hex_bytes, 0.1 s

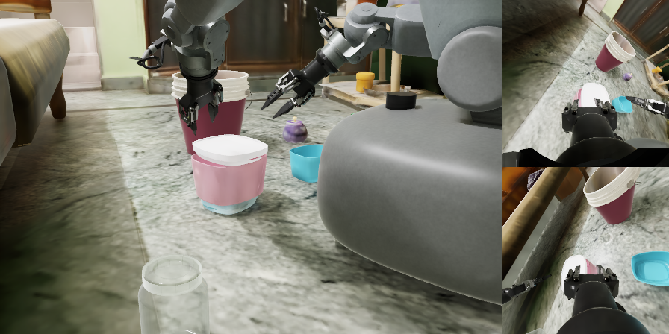R 50 230 1138, -72 68 11, 61 55 57, 49. L -104 230 981, -4 76 65, 71 -44 56, 48. Camera 448, 0 32 95, 100 0 0

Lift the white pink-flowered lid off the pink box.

7DA7DA8287E27EA81B80B7FF7F17FE8147EA7E9809
